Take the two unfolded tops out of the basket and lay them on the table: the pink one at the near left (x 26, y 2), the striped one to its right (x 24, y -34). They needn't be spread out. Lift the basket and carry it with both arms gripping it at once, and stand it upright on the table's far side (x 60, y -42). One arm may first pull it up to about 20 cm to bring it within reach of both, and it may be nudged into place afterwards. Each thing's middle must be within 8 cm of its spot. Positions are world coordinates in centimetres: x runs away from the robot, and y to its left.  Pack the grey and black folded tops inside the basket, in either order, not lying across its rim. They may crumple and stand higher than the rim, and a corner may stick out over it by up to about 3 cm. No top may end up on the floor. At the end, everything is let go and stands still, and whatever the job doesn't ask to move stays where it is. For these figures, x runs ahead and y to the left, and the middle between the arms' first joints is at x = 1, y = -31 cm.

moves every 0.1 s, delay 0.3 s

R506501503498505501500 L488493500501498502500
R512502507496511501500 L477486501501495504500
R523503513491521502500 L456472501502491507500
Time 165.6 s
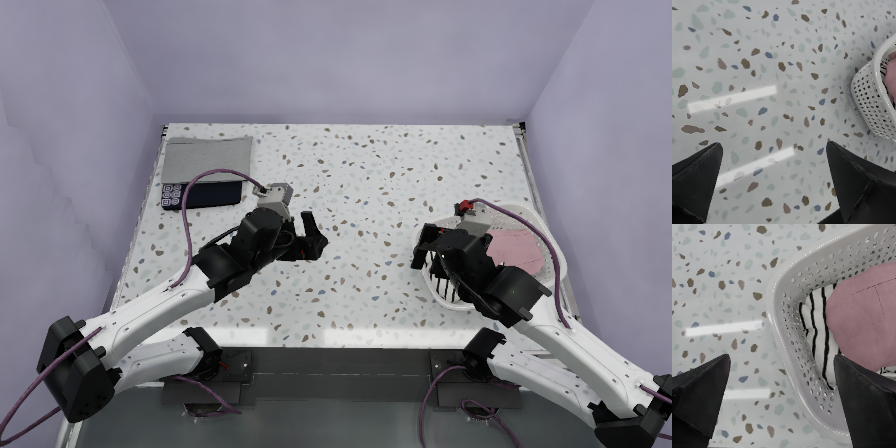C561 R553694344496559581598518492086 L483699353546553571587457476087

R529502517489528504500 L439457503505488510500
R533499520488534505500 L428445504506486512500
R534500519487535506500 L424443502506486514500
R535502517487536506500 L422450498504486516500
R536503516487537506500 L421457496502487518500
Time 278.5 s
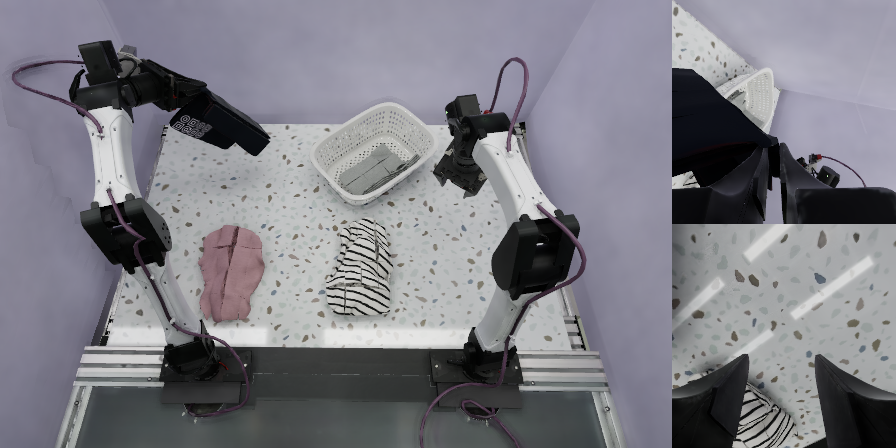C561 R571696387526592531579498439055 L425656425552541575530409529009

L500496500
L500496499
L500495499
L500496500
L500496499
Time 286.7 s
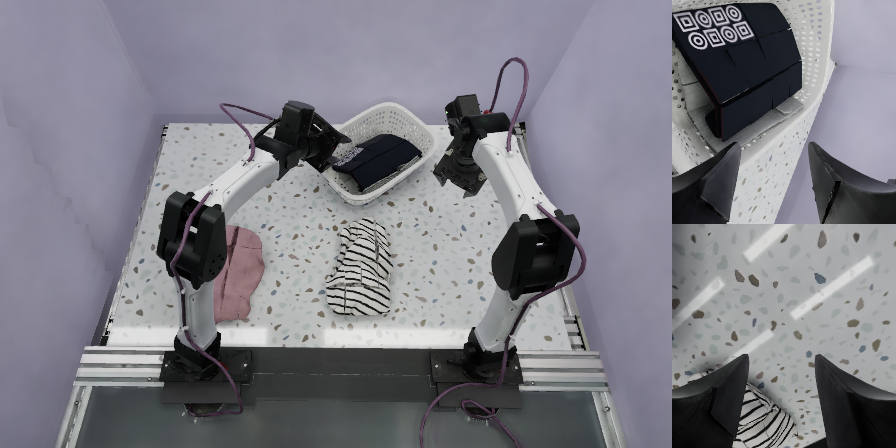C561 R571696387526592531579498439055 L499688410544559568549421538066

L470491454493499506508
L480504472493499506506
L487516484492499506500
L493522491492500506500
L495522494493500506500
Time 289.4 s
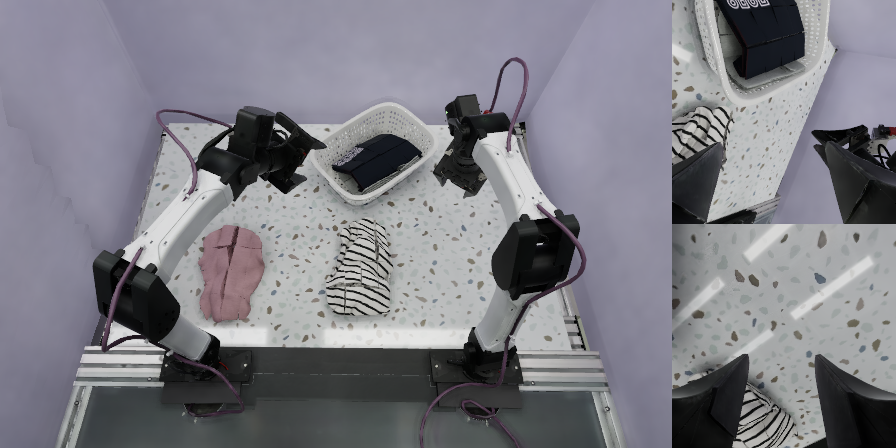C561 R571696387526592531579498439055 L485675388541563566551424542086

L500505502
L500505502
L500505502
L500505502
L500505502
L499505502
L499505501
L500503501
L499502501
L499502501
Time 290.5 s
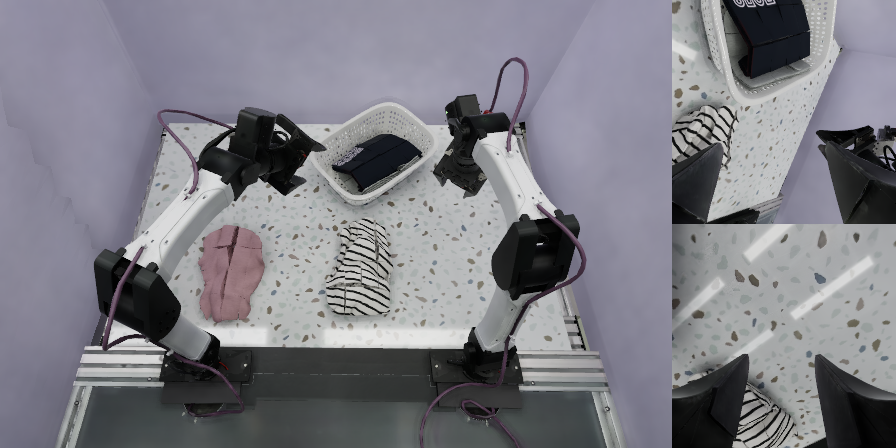C561 R571696387526592531579498439055 L485676388540564565552425542086

done
